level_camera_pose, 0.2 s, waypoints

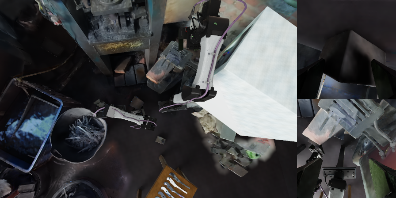R 236 583 392, -6 90 43, 99 2 10, 87. L -55 1271 132, 13 86 50, -95 25 -19, 85. Camera 1323, 4 98 18, 100 -4 0
R559646348494590543599502510087 L486818283513586550405525481085

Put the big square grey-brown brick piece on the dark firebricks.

L486818284513586550405525481081
